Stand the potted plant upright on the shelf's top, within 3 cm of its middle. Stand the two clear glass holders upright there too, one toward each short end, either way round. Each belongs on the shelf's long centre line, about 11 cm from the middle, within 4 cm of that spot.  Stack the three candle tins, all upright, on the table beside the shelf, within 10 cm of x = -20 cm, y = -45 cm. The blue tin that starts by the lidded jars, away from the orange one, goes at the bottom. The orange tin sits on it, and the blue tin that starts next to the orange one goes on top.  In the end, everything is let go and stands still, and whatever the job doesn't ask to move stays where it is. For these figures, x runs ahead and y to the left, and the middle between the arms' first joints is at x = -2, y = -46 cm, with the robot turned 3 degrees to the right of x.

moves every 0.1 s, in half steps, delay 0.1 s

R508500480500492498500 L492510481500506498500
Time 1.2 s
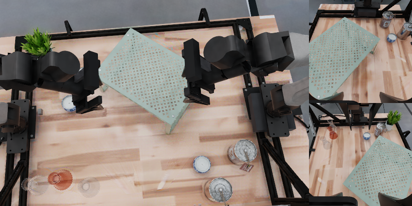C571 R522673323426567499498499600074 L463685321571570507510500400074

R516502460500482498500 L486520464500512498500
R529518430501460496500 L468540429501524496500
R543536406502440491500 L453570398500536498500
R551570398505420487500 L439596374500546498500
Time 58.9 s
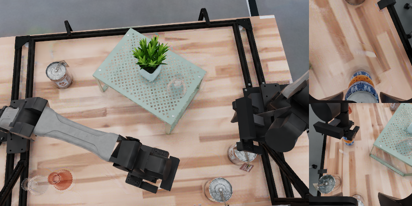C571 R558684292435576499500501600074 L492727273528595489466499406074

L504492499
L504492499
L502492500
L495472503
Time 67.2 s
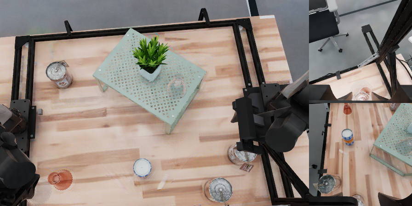C571 R558684292435576499500501600074 L425672254494575434401503513038

L570476613508410508500
L563478617505412503500
L557476618502412500500
L558478620501414496500
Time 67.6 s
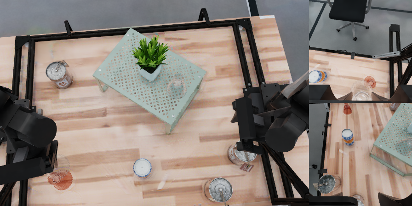C571 R558684292435576499500501600074 L437670272519577439406497467038

L560486620501414496500
L564496623503414495500
L565502627503412497500
L565504637503412497500
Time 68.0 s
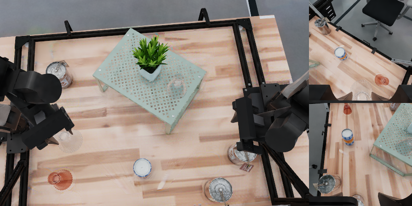C571 R558684292435576499500501600074 L447669291542578453429497430038

L565504643503412495500
L566508649503414495500
L571512652502418498500
L573518654502428500500
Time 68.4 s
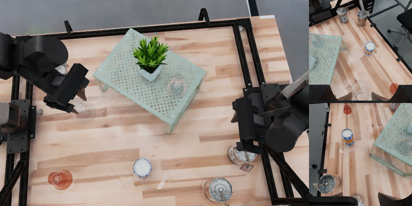C571 R558684292435576499500501600074 L455669314559577476465498406038

L574514658504434499500
L574500656506452492500
L574488656508468488500
L571490654508484488500
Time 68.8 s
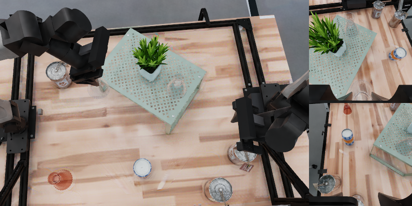C571 R558684292435576499500501600074 L465674338560580494494496400038

L570496650508496490500
L563510625506504492500
L554518603505508493500
L537528565503510495500
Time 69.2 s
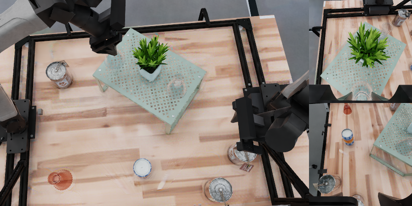C571 R558684292435576499500501600074 L474677361562579498500498400038

L530534541503510495500
L521532522505508495500
L518532515505506493500
L510536510503504495500
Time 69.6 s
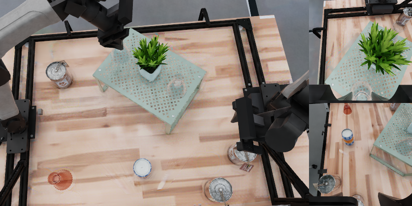C571 R558684292435576499500501600074 L478683365562578497497498400038

L506528509
L506506509505502493500
L507494511506502492500
L502492508505500495500
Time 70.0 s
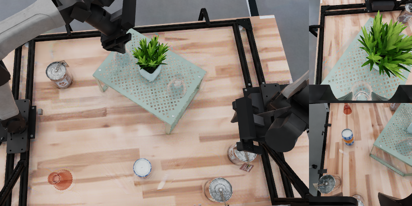C571 R558684292435576499500501600074 L478687365562579496496497400038

L499492506505500495500
L499494506505500495500
L499494506505500495500
L497492503
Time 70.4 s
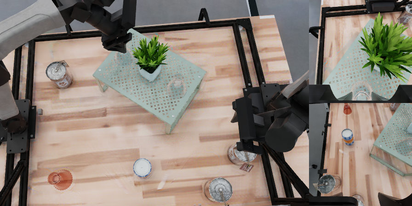C571 R558684292435576499500501600074 L479687366563578496496498400038

L494494501
L494494501
L494494501
L496494501
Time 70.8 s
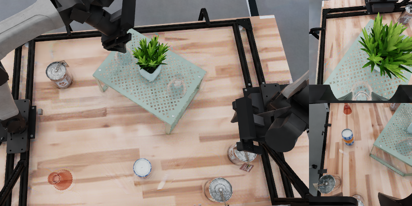C571 R558684292435576499500501600074 L479687366563577497496499400038

L498494500
L500494500
L500494500
L500496500
L500496500
L500496500
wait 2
L500502500
L500508500
L500508500500500500527
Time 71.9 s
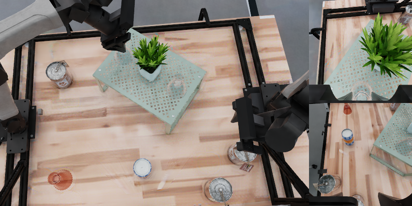C571 R558684292435576499500501600074 L478687366564577497496499400038

L500510500500500500527
L500510502500500500518
L500514500
L500518500
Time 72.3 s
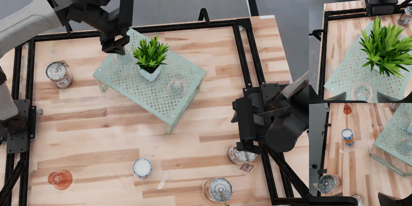C571 R558684292435576499500501600074 L478685366565576498496501400063

L500520500
L500518500
L488498503
L478480503
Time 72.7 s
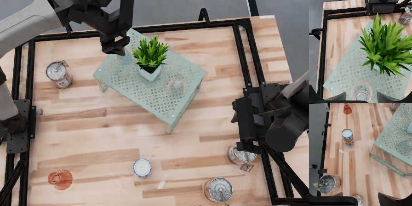C571 R558684292435576499500501600074 L478687366564577497496500400063

L460444503499500494500
L444410498497502486500
L443382490498504474500
L449366485498506464500
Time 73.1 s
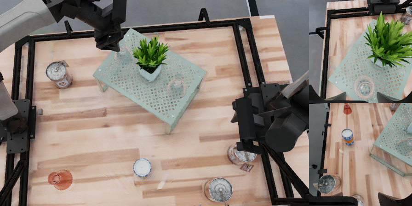C571 R558684292435576499500501600074 L472680369567574500499501400063

L465384479496508464500
L479410478493508469500
L493450479492508481500
L502474483493508489500
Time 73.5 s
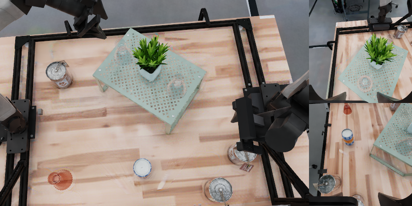C571 R558684292435576499500501600074 L466665368579562500498502400063

L507484486494506493500
L506486488495504495500
L504486491497504495500
L505486493497504495500
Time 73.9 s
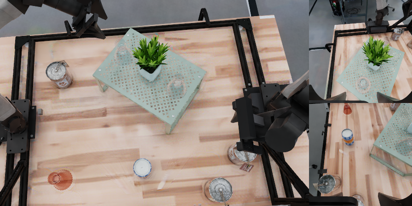C571 R558684292435576499500501600074 L467664367579561498497501400063

L503488493
L501488496
L500490500
L500492500
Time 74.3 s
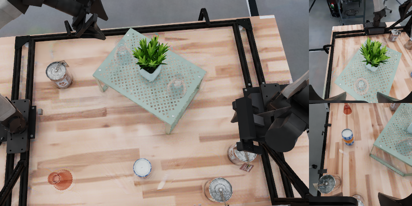C571 R558684292435576499500501600074 L467663366581559496495500400063

L500496500
hold
hold
hold
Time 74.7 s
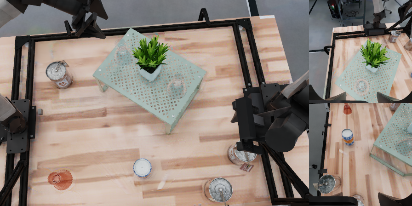C571 R558684292435576499500501600074 L467663366581559496495500400063

hold
hold
hold
hold
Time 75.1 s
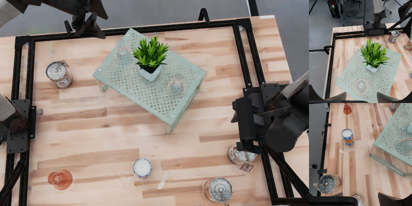C571 R558684292435576499500501600074 L467663366581559496495500400063

hold
hold
hold
hold
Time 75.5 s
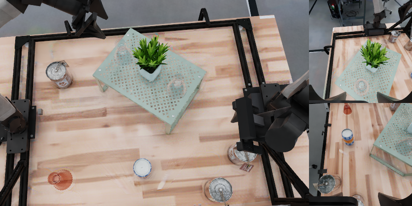C571 R558684292435576499500501600074 L467663366581559496495500400063

hold
hold
hold
hold
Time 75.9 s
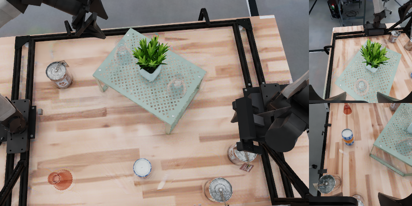C571 R558684292435576499500501600074 L467663366581559496495500400063

done
